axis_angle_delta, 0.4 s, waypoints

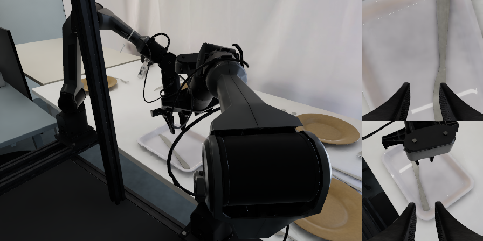R 113 -129 222, 38 55 -75, 82 -57 0, 20. L 201 0 75, -9 -24 -97, -93 37 -1, 32. Camera -320 -487 510, 65 58 -49, 67 -74 0

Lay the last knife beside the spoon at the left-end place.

right position: 0.0 0.0 0.0; rotation: -0.49 -0.71 0.51 0.1; gripper: 2.0
left position: -3.1 -0.6 -0.2; rotation: -0.25 0.94 0.23 2.3; gripper: 3.2
